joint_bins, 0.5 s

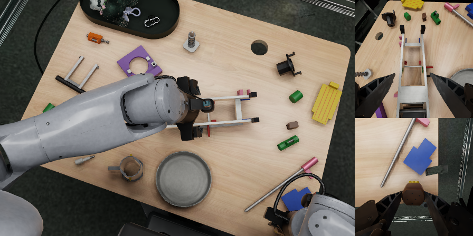R joints -87 -27 31 -117 111 22 -61, 176 -215 46, 1 -1 -100, -11 -99 1, 45. L joints 75 -52 -38 -102 0 49 -25, 367 66 86, 35 -31 -88, -89 -39 -22, 78. Camera 93 23 937, 27 9 -96, 33 -95 0

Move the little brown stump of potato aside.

128 126 127 132 125 128 130 0 128 128 128 128 128 128 128 255
